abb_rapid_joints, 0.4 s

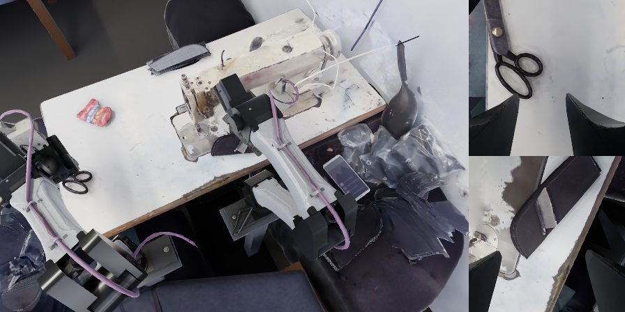R joints 4 45 48 -71 27 74, 161 -225 153, 37 -43 -82, -92 -32 -25, 86. L joints 22 63 48 -34 20 10, 280 248 150, 71 -8 -70, 3 -99 14, 47. Camera -203 -9 857, 40 -19 -90, -44 -90 -1
T_ROB_R: MoveAbsJ [3.9,45.0,48.3,-70.8,27.1,73.9], vmax, fine, tool0;
T_ROB_R: g_MoveTo 86.0;
T_ROB_L: MoveAbsJ [21.8,63.0,48.0,-33.6,19.9,9.8], vmax, fine, tool0;
T_ROB_L: g_MoveTo 46.9;

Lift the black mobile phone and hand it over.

T_ROB_R: MoveAbsJ [-16.0,42.4,40.5,-64.1,22.3,65.0], vmax, fine, tool0;
T_ROB_R: g_MoveTo 87.0;
T_ROB_L: g_MoveTo 47.1;
